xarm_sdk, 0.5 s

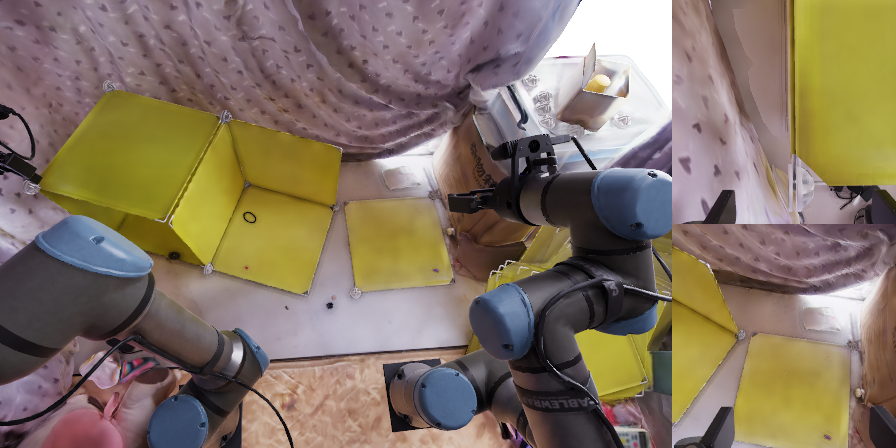R 362 -329 547, 55 9 -83, 17 -98 0, 88. L 553 649 407, 5 -2 -100, -35 -94 0, 87. Camera 64 -7 1098, 41 -8 -91, -9 -99 5
right.set_servo_cartesian([361.6, -328.9, 547.5, 179.7, -33.6, 10.1])
right.set_gripper_position(850)
left.set_servo_cartesian([552.8, 648.9, 406.9, 179.9, -3.0, -20.5])
left.set_gripper_position(844)

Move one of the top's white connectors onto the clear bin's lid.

right.set_servo_cartesian([349.0, -327.5, 590.9, 174.8, -44.7, 31.8])
right.set_gripper_position(713)
left.set_servo_cartesian([552.7, 648.9, 407.0, 179.9, -3.0, -20.5])
